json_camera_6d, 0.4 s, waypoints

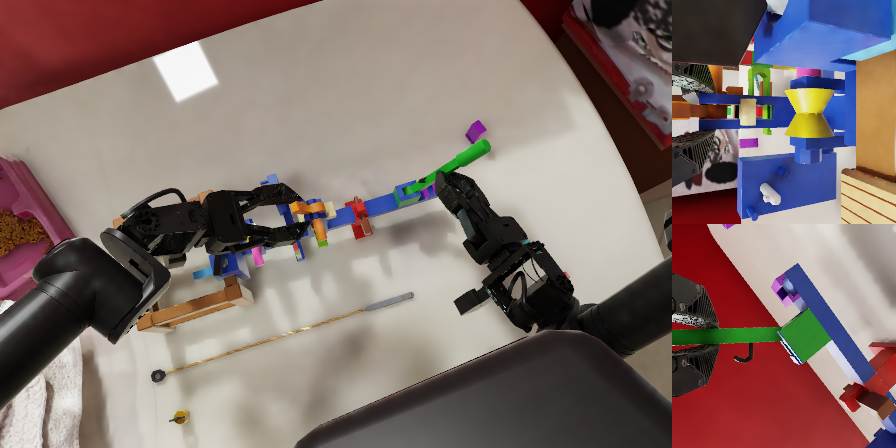R 183 -83 830, -45 -77 45, -78 10 -62, 14. L -52 -20 801, 82 -13 56, -31 -92 23, 34. Camera 942, 0 -24 -97
{"right": {"position": [0.183, -0.083, 0.830], "rotation": [-0.438, 0.627, 0.645, -0.777, 0.097, -0.622], "gripper": 0.014}, "left": {"position": [-0.052, -0.020, 0.801], "rotation": [-0.484, 0.359, 0.798, -0.306, -0.924, 0.230], "gripper": 0.034}}

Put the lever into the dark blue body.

{"right": {"position": [0.150, -0.078, 0.816], "rotation": [-0.088, 0.554, 0.828, -0.933, 0.247, -0.264], "gripper": 0.000}, "left": {"position": [-0.052, -0.020, 0.801], "rotation": [-0.484, 0.359, 0.798, -0.307, -0.924, 0.230], "gripper": 0.000}}
